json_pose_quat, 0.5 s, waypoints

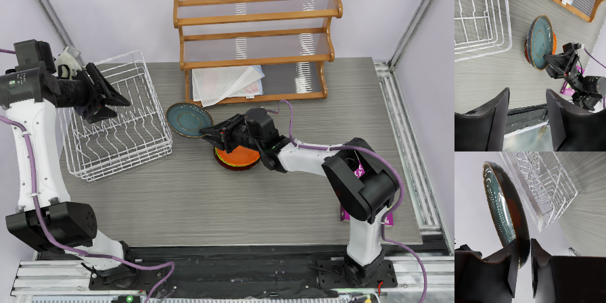R 363 91 154, 52 78 -34, -44 -9 -89, 11. L 336 286 324, 57 -41 -72, 26 -74 62, 42. Camera -154 5 958, 49 3 -87, 0 -100 -4
{"right": {"position": [0.363, 0.091, 0.154], "rotation": [0.571, -0.734, 0.360, -0.076], "gripper": 0.011}, "left": {"position": [0.336, 0.286, 0.324], "rotation": [0.287, 0.899, 0.222, 0.244], "gripper": 0.042}}

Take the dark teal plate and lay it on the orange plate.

{"right": {"position": [0.358, -0.041, 0.088], "rotation": [0.406, -0.841, 0.328, -0.145], "gripper": 0.000}, "left": {"position": [0.322, 0.294, 0.309], "rotation": [0.279, 0.914, 0.222, 0.193]}}
